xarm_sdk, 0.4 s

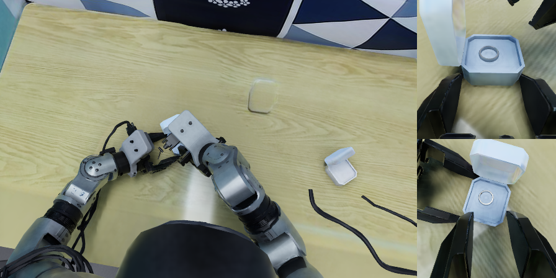R 289 89 62, 37 53 -76, 82 -58 -1, 28. L 287 133 10, 56 -73 -40, -79 -61 2, 53. Camera 108 10 708, 29 6 -95, 18 -98 0
right.set_servo_cartesian([289.5, 89.0, 62.4, -179.4, -40.1, 54.5])
right.set_gripper_position(289)
left.set_servo_cartesian([287.3, 132.6, 9.6, 177.7, -66.6, -50.1])
left.set_gripper_position(552)

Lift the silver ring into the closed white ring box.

right.set_servo_cartesian([290.0, 92.1, 62.7, -179.7, -40.6, 55.3])
right.set_gripper_position(284)
left.set_servo_cartesian([287.1, 132.5, 9.8, 177.7, -66.6, -50.0])
left.set_gripper_position(457)
